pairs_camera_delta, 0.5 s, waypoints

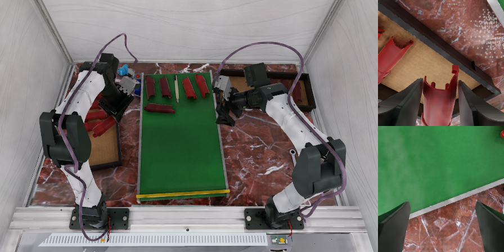R 113 -51 933, -73 11 68, 28 -85 45, 73. L -279 -40 982, 10 40 91, 79 53 -32, 37. Camera 952, 1 -51 -86

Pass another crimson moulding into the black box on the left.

R: position x=+0 y=+9 z=-1 rotation rx=-3.2 ry=-2.1 rz=-2.1 grip=+1 | L: position x=-60 y=+32 z=+15 rotation rx=+0.2 ry=+21.7 rz=+31.7 grip=-21
